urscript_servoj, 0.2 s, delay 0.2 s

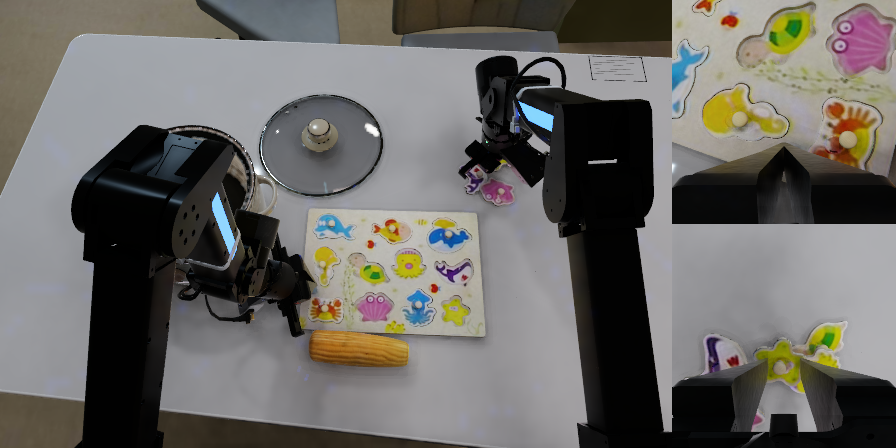R joints 5 158 120 -33 14 142, 559 -249 24, 27 -19 -95, 57 -76 31, 29. L joints -17 135 44 26 24 -124, 315 85 20, 22 -46 -86, -96 -25 -12, 0. Camera -1 0 850, 46 5 -89, -1 -100 -6
servoj([0.0799, 2.7515, 2.1012, -0.5763, 0.2470, 2.4791]) # right
rq_move(168) # right
servoj([-0.2918, 2.3514, 0.7739, 0.4503, 0.4180, -2.1660]) # left
rq_move(255) # left

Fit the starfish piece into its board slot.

servoj([0.0798, 2.7500, 2.0980, -0.5759, 0.2468, 2.4791]) # right
rq_move(255) # right
servoj([-0.2953, 2.3624, 0.7664, 0.4112, 0.3715, -2.1687]) # left
